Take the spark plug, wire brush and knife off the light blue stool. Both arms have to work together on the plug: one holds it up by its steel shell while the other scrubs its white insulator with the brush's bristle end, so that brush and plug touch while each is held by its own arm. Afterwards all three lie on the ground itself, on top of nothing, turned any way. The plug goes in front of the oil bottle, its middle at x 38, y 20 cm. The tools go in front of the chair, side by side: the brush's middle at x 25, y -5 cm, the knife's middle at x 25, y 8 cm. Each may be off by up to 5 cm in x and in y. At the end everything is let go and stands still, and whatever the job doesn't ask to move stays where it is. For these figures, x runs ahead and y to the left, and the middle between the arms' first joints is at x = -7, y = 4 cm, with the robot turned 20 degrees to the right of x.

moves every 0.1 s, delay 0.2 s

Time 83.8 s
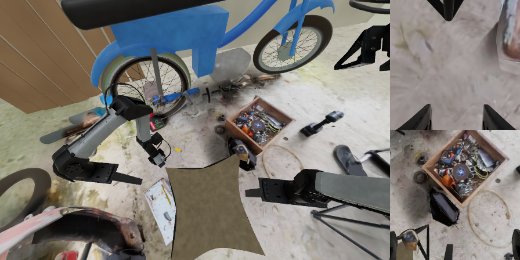C561 R602549322506588548599499488098 L435704297533587463431495428044

L495494451492510492500
L495494442490510492500
L492494451490508495500
L496494452490506496500
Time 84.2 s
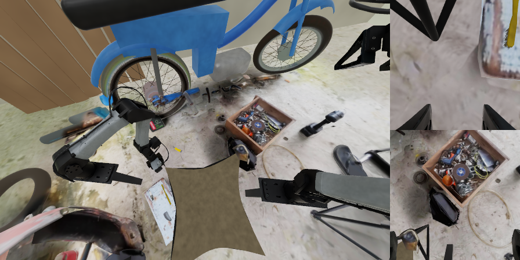C561 R602549322506588548599499488098 L435704287537582457425499434044

L503495453491505495500
L503496445489506496500
L495495453488503500500
L494496459488502502500
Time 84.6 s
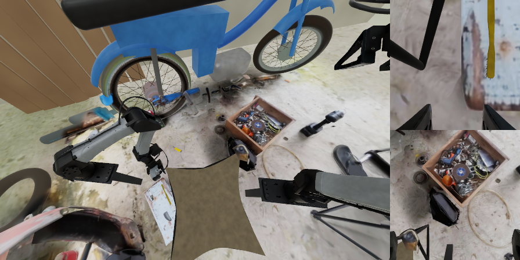C561 R602549322506588548599499488098 L438705275541577451419505441044

L497498464490501501500
L499500465491502501500
L498500469492501502500
L501500476493500501500
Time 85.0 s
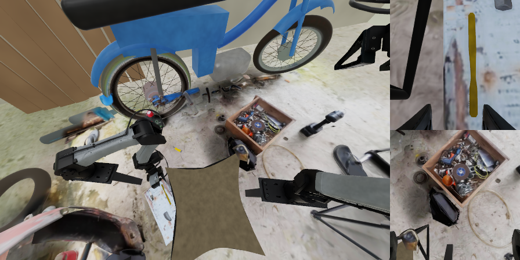C561 R602549322506588548599499488098 L438705264540573445418502443044

L502499483495500501500
L500501486495500502500
L501502488496500501500
L502502489
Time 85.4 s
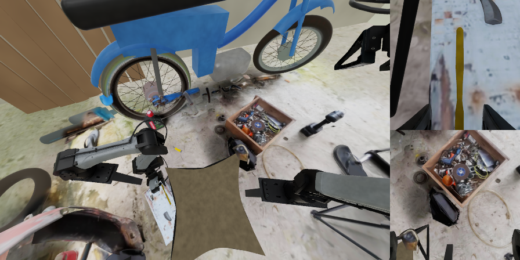C561 R602549322506588548599499488098 L439706260540571442418500443044

L501502488
L501503489
L501503490
L499501492
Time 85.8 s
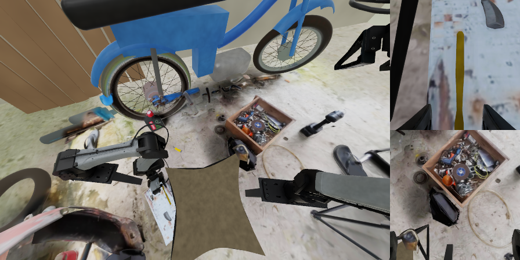C561 R602549322506588548599499488098 L441708258540570441418499443044

L498499494
L498499496
L498499496
L498499496
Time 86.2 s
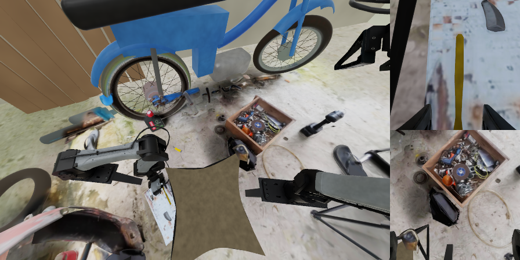C561 R602549322506588548599499488098 L441708257540570441418498442044

L498499496
L498499496
L498499497
L498499498
L497499499
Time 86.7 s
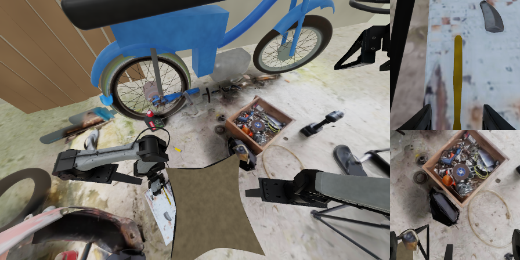C561 R602549322506588548599499488098 L441708256540570440418499443044

L498499499
L498499499
L498499499
L498499499
L497499499
L498499499
L498500499
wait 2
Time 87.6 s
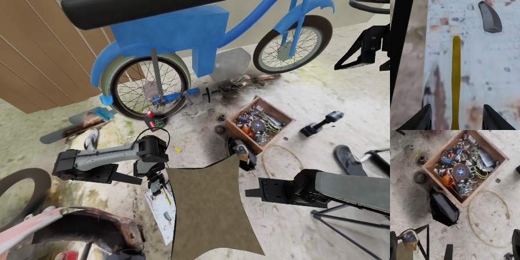C561 R602549322506588548599499488098 L441708256540570440418498443044

L499505501500501500500
L498510501
L500510502
L505510503501502498493
L509510504501502497493
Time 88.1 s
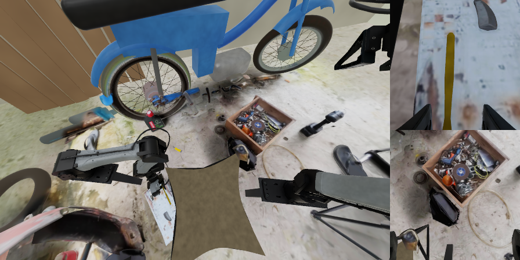C561 R602549322506588548599499488098 L438710255537570440418495444044

L509510504501502497500
L507508503501501497500
L508508503501501497500
L509509503501501497500
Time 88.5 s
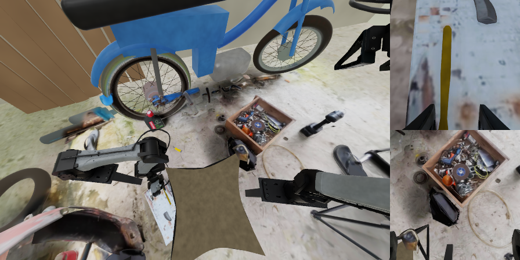C561 R602549322506588548599499488098 L438713255536570439417495445038

L510509504501501497500
L508507504501500497500
L507505503501500497500
L508503503501501497500
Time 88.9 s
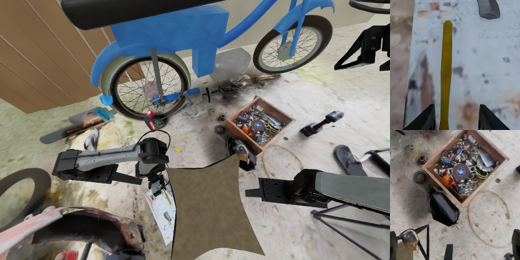C561 R602549322506588548599499488098 L438715255537570439417495445038

L510502504501500497500
L511502505501500496500
L511502505501500497500
L507501503
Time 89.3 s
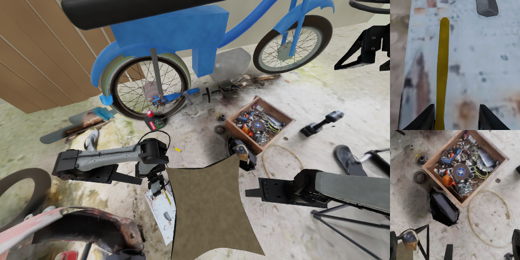C561 R602549322506588548599499488098 L438715255537570439417496445038

L504500502
L502500501
L503500501
L502500501
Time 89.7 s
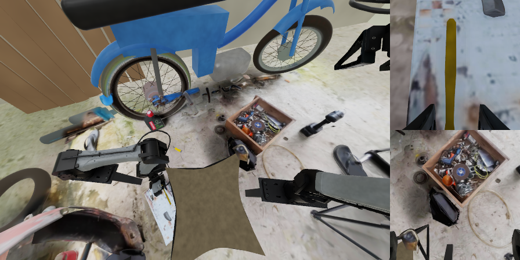C561 R602549322506588548599499488098 L440716255538570439416497445038

L502499501
hold
hold
R489510500501496501495 L501499501500500499480
R478520501502491501495 L501499501500500499480
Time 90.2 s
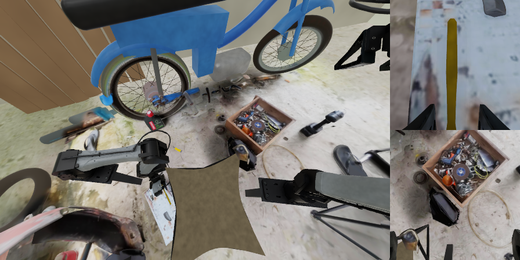C561 R602549322506588548599499488098 L440716255538570439416498445038

R468528499502488502500 L501499501500500500491
R475517497502490502500
R474516496502490503495 L501499500500500500481
R470520499504489503495 L502499501500500499482
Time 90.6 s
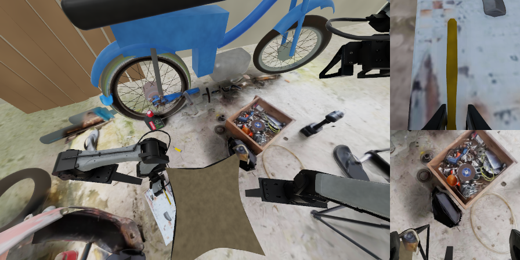C561 R596558322501588548600500497094 L440716255537570439416497445019

R463527498503486503500 L502499501501500499490
R473518497502490503500 L502499501501500500490
R474518497502490503495 L501499500500500500490
R471521499503489503495
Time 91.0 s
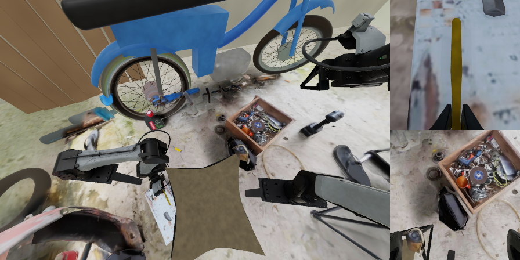C561 R587565323494586550600501509090 L440716256538570439416497445010

R464527497502486504500
R473519496501490504500
R473519496501490504495 L503495500
R470521498503489504495 L504491500
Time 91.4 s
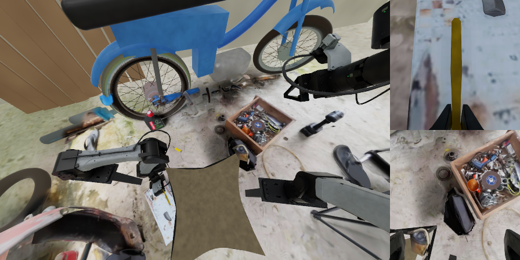C561 R579573323487585550598503521085 L440716256538570439416497445011

R465526497503487504500 L504488499
R474520495501491504500 L501492498
R474519495501491504494 L496487500
R471521497502489504494 L493480502
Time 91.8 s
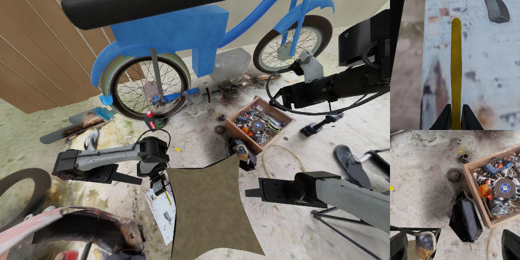C561 R570581323479584551594504533081 L442713256539570440416499445011

R465527496502487504500 L492474503
R475520495500491503500 L495482504
R475521494500490503495 L490487513500498500490
R471524497501489504495 L482490521500496500490
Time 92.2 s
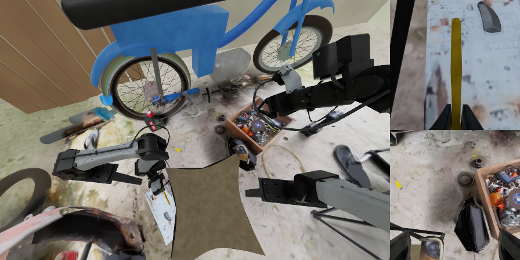C561 R561588323472581551590504544075 L442706257539570440417499445011

R465532495500487504500 L478488528500495500490
R475526494498490502500 L485491519
R475526493497490502495 L488493521501499495490
R471526496500489503495 L484495525501498496490
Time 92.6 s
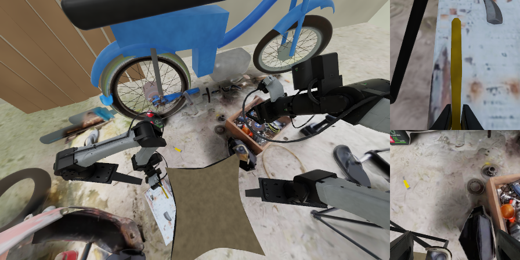C561 R553596323464579549584505553071 L436703266542571443422495437011

R466532494499486503500 L480495532501496496490
R477526492497489502500 L490496524503500494490
R476526492498489501495 L494497528505501492490
R471526495501487502495 L491499533505500494490
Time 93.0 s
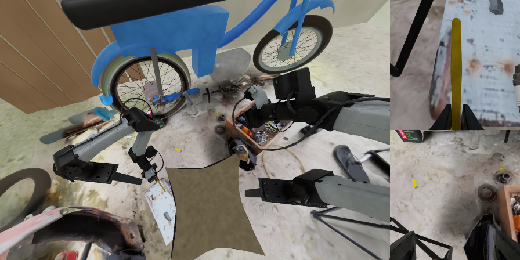C561 R544604324457578546578506562066 L429702274545570445428492431011

R466533493500485502500 L488499541505496495490
R478527490498489501500 L493502534507499495490
R477526490498488501494 L495501534508499496490
R472526493500487502494 L494499535505496498490
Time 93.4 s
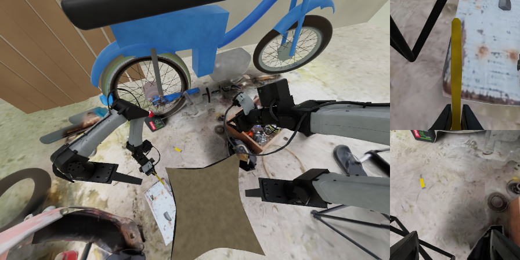C561 R535612324451576543571506571062 L426700284551568448433494426011

R467533492500484501500 L493497542504492499490
R478527489498488500500 L496499535505494499490
R478526489499488501495 L501497531505493500490
R472526492501486502495 L505495527502491501490
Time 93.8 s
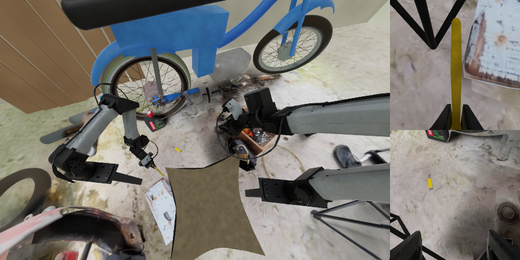C561 R527620324445574538562506578056 L425698295557568454439498421011

R468533490500484501500 L507492531500487501490
R477526490498488500500 L506493524499489501490
R474519495501488502495 L511491521498487501490
R467516501503486504495 L516490520498485501490
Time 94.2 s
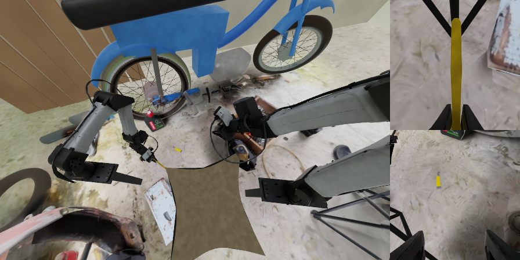C561 R520630322441574531552506585052 L426696303560570462446501416011

R461523500503484504500 L520486519495482501490
R472517498502487503500 L515488509493486501490
R471517497502487503495 L517487505491486501490
R467518500503486504495 L521486506493485501490
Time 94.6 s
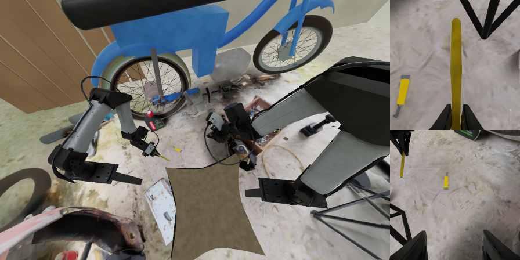C561 R511638322436572526542505591048 L431694312565571473458504409011

R461524499503484504500 L526484510493483500490
R472518496502487503500 L519488505492486501490
R472518496502487503495 L517490505490485501490
R468519499503486504495 L519489506492485501490
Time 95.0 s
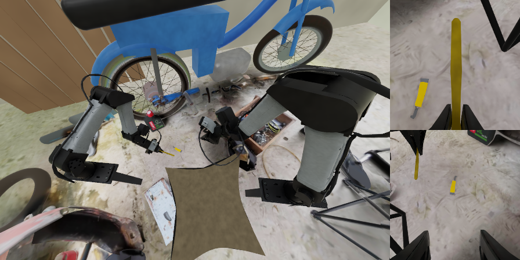C561 R503645322432571519531504595043 L438690317569570482470505405011

R463526498503485504500 L523487510493483502490
R473519495502488503500 L517491507493486503490
R474520495501489503500 L512495506493487503490
R471523498502489504500 L510496506494488503490
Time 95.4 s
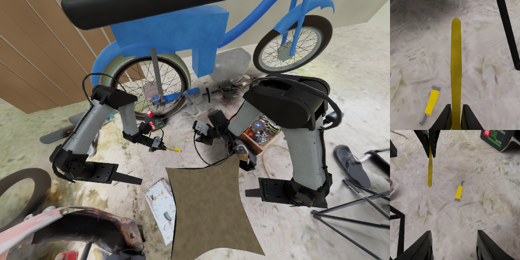C561 R495653322429569513521503598039 L445686320572569489482503402011

R467530498502488504500 L512495507495488503490
R477524494501490502500 L509496506496491503490
R481522494501492502500 L505498503497494502490
R481520497501494503500 L501500501498496502490
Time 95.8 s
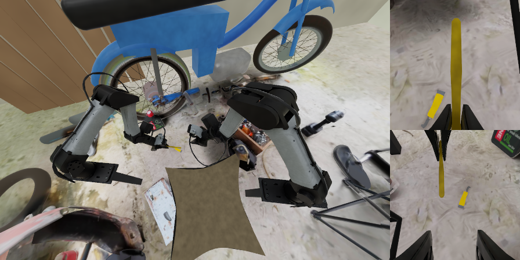C561 R487662323427568508513501599039 L448684323572569494491500400011

R481523497501495502500 L501501500499497502490
R485522494499496501500
R487518495500496501500
R490510498500497502500
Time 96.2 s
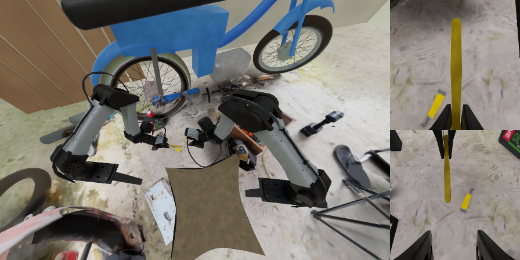C561 R483669323426567506509501600039 L448684323572570495494498400011

R491508498500498502500
R491508497
R491510496
R492511496
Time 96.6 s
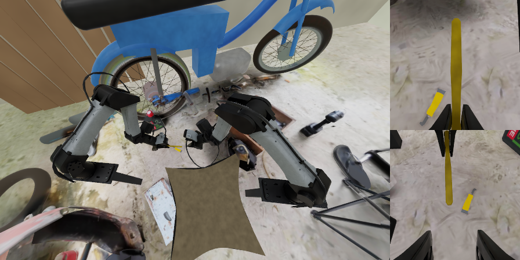C561 R481672323426567506508500600039 L448684323571571495495498400011

R492511497
R492511497
R493509497
R494507497
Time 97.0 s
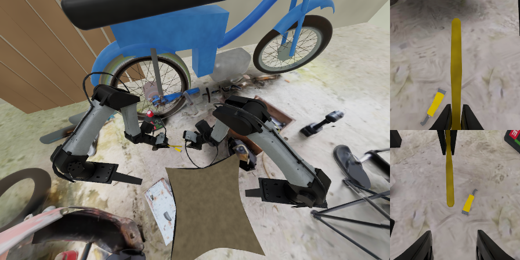C561 R480675323426567506508500600039 L448684323571571495495498400011

R495504497
R495503497
R496503497
R496503497
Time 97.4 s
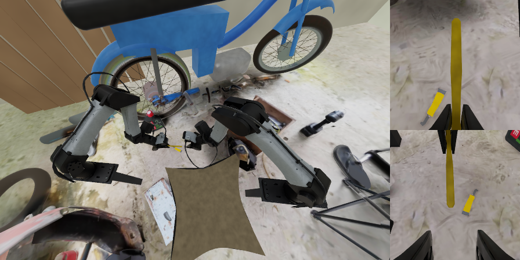C561 R480675323426567506507500600039 L448684323571571495495498400011

R497502497
R498501498
hold
hold
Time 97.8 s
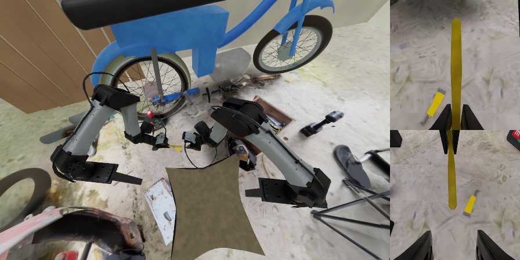C561 R479676322425567505507500600039 L448684323571571495495498400011

hold
hold
R494504499
R488508500500498500500
R483512500
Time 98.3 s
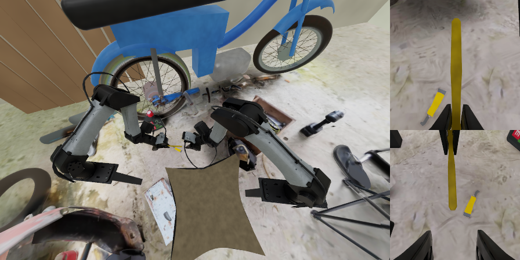C561 R478676322425566505507500600039 L448684323571571495495498400011

R484513499
R486513499
R493509499
R495508501
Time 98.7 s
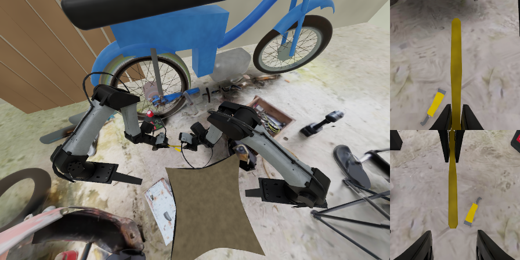C561 R472680322424565503504500600039 L448684323571571495495498400011

R495508502500501498500
R495508503
R496508501
R497508501
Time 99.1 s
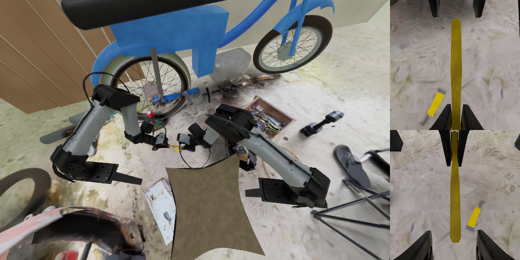C561 R469682322424565502504501600039 L448684323571571495495498400011

R496508502
R496509502
R499507502500501498488
R501505502500501498488
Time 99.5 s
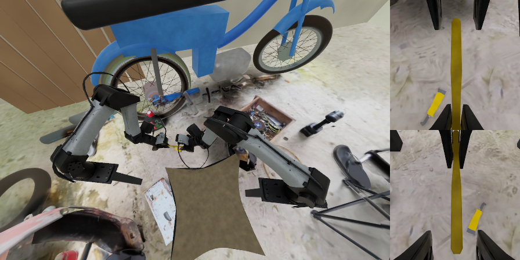C561 R467684322424565502503501600039 L448684323571571495495498400011

R502503502500501498494
R502502502
R502502502
R502502502
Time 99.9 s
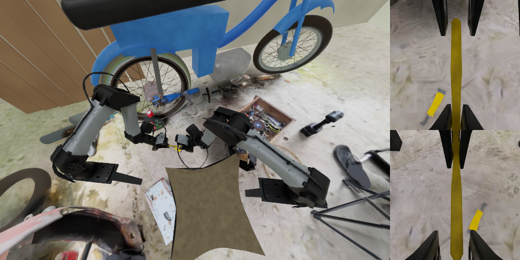C561 R467684322424565502503501600027 L448684323571571495495498400011

R502501502501501499495
R501501502501501499495
R501501502
hold
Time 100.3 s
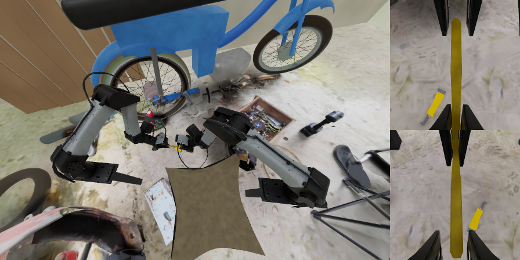C561 R467685322425566502504501600022 L448684323571571495495498400011

hold
hold
hold
hold
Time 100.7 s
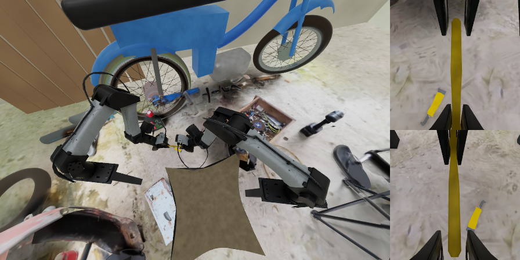C561 R467685322425566503505501600022 L448684323571571495495498400011

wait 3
R500500500500500501478
R500500500500500500478
R500500500500500500491
R500500500500500501491
R500500500500500501491
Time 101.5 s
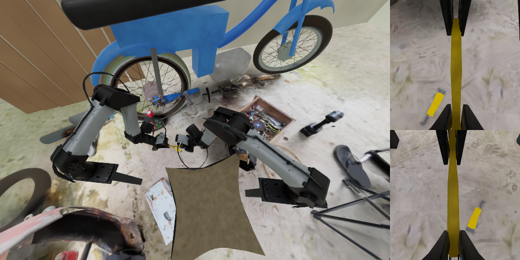C561 R467685323425566503505501600010 L448684323571571495495498400011

hold
hold
hold
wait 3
L500499500500500500540
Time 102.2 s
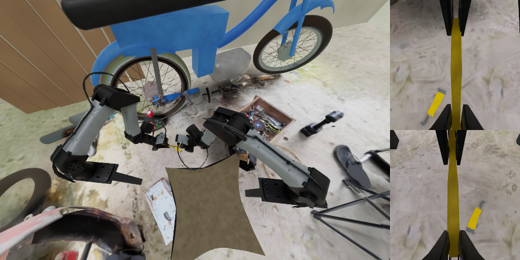C561 R467685323425566503505500600010 L448684323571571495495498400011

L500499500500500500540
L500500500500500500532
L500500500499500500507
hold
hold
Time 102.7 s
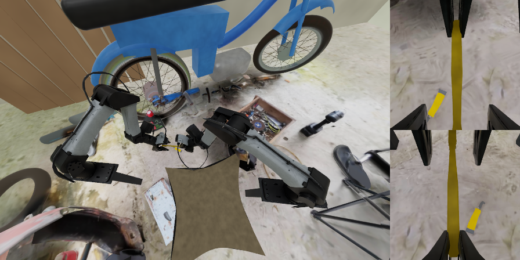C561 R467685323425566503505500600010 L448684323571570495495498400055

hold
hold
hold
hold
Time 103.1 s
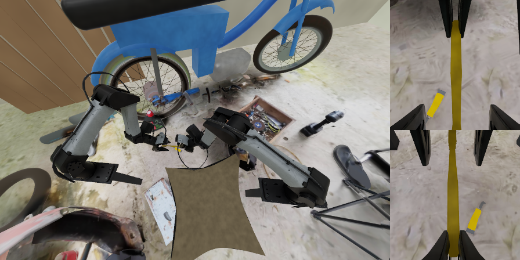C561 R467685322425566503505501600010 L448684323571570495495498400055

L493497502
L486493502
L475486502
L464482502
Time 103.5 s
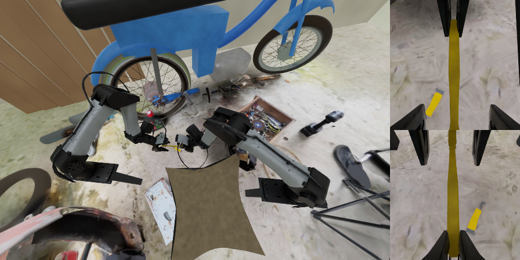C561 R467685322425566503505501600010 L447683323571571494495497400055

L466483502503501499500
L471493490506507502500
L474503475508513506500
L479507473507513507500
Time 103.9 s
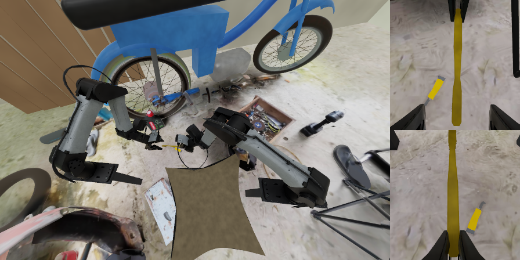C561 R467685322425566503505501600010 L437678324570571495496497400055

L483515470508513510500
L487521469509514512500
L488523469506512512500
L485529458503512515496
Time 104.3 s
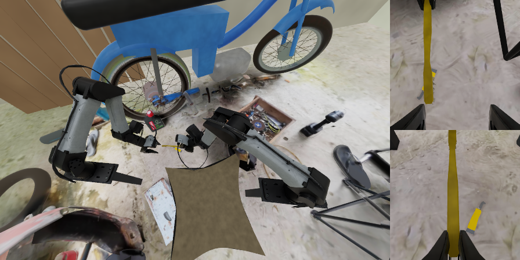C561 R467685322425566503505500600010 L434679317565575493483506402055

L483532455504512516500
L484529458503511515500
L481530456502511517500
L480530457504511517500
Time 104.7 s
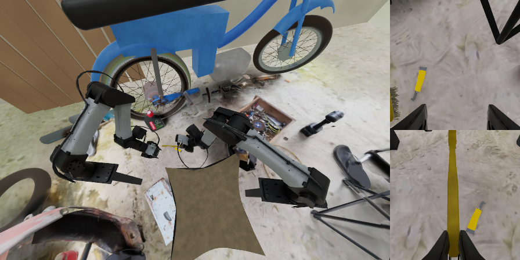C561 R467685322425566503505500600010 L434685306556582489467509406052

L480527461504509516500
L476527458503507517500
L475526458504507518500
L475524461503506517500
